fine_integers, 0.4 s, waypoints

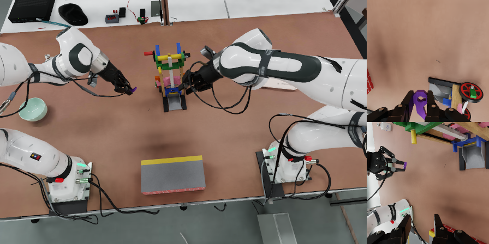R 218 -54 324, -2 71 -71, -1 -71 -71, 40. L 314 204 205, -16 -44 -88, 97 10 -23, 24. Camera -264 -18 1050, 42 -2 -91, -8 -100 -1
21761,-5358,32379,-23562,-17,213,3959,31375,20425,20457,18818,21978,-6748,2374

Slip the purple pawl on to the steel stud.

22035,-4764,32368,-23538,-165,87,3992,25234,11098,24213,14119,23527,-8633,7
